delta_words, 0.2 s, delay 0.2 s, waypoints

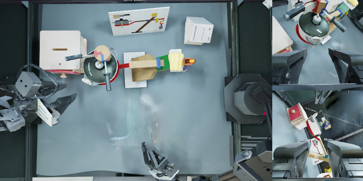R 42 684 -152, -60 -8 80, 36 -92 18, 25. L -199 619 28, 65 64 41, 72 -33 -62, 44. Camera 848, 1 100 5, 100 -1 0

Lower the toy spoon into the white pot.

R up 1 tipaway 0 open 1 L left 5 up 11 near 13 tipaway 1 cw 1 open 1
